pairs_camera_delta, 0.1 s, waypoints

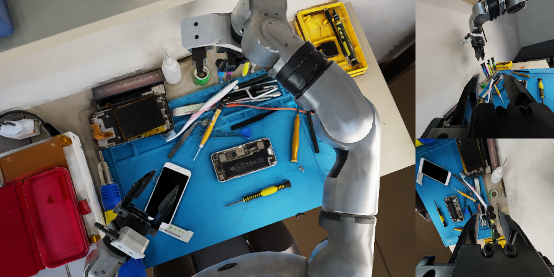R 26 -135 727, -25 20 95, -8 -98 19, 35. L -73 73 701, 60 -80 -1, 77 58 25, 40. Camera 867, 0 -17 -99

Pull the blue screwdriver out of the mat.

R: position x=+1 y=-4 z=-3 rotation rx=+0.6 ry=+0.0 rz=+0.7 grip=+1 | L: position x=+0 y=+0 z=+0 rotation rx=+0.1 ry=+0.2 rz=-0.1 grip=-1
